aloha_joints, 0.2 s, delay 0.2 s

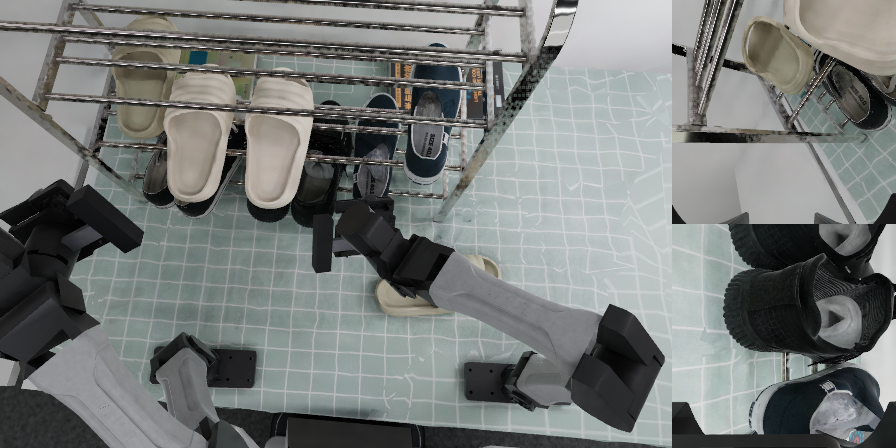R joints 57 94 65 -19 20 -48, 295 -7 136, 64 34 -69, 74 -1 67, 48. L joints 45 50 68 -53 28 87, 213 462 313, 84 19 -51, -38 -46 -80, 54. Camera 23 48 915, 30 1 -96, 5 -100 0
[0.790, 0.866, 1.180, -0.924, 0.481, 1.521, 0.73, 1.002, 1.634, 1.128, -0.323, 0.358, -0.834, 0.66]

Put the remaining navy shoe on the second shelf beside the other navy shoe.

[0.790, 0.866, 1.180, -0.924, 0.481, 1.521, 0.74, 0.990, 1.639, 1.137, -0.308, 0.328, -0.847, 0.36]
